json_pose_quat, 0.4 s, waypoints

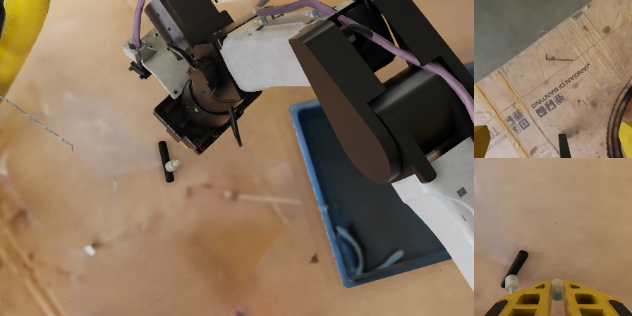R 354 -219 46, 2 1 -100, 70 -71 0, 8. L 275 503 658, 45 -1 -89, 1 -100 2, 94. Camera -9 2 1289, 25 -21 -95, -2 -98 21
{"right": {"position": [0.354, -0.219, 0.046], "rotation": [0.003, -0.925, -0.381, -0.010], "gripper": 0.008}, "left": {"position": [0.275, 0.503, 0.658], "rotation": [0.007, 0.972, 0.006, 0.234], "gripper": 0.094}}

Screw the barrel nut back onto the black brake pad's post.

{"right": {"position": [0.341, -0.233, 0.015], "rotation": [-0.004, -0.944, -0.329, 0.005], "gripper": 0.000}}
